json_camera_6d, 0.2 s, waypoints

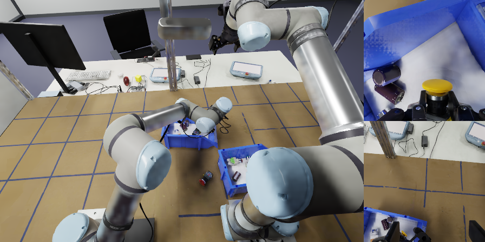R 184 -301 743, 0 19 98, 99 -16 3, 87. L 110 51 1059, -28 41 87, 77 64 -5, 29. Camera 915, -3 -66 -75
{"right": {"position": [0.184, -0.301, 0.743], "rotation": [-0.168, -0.968, 0.188, 0.986, -0.165, 0.033], "gripper": 0.087}, "left": {"position": [0.110, 0.051, 1.059], "rotation": [0.572, -0.657, 0.491, 0.771, 0.635, -0.048], "gripper": 0.029}}

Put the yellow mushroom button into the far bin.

{"right": {"position": [0.184, -0.301, 0.742], "rotation": [-0.166, -0.968, 0.189, 0.986, -0.163, 0.032], "gripper": 0.088}, "left": {"position": [0.109, 0.057, 1.066], "rotation": [0.574, -0.653, 0.494, 0.771, 0.634, -0.058], "gripper": 0.000}}
